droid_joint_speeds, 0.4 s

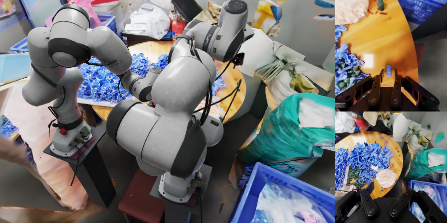R joints -4 -64 -8 -161 -1 127 -10, 354 -358 408, 50 3 -87, 1 -100 -2, 88. L joints 71 -26 -134 -143 -44 154 58, 253 -70 23, 0 0 -100, -99 -10 0, 36. Camera -492 -427 920, 66 26 -71, 37 -93 0

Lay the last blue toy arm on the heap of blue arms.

[0.00, 0.00, 0.00, 0.00, 0.00, 0.00, 0.00, 0.00, 0.03, -0.03, -0.04, 0.01, -0.04, 0.01, 0.03, 0.59]
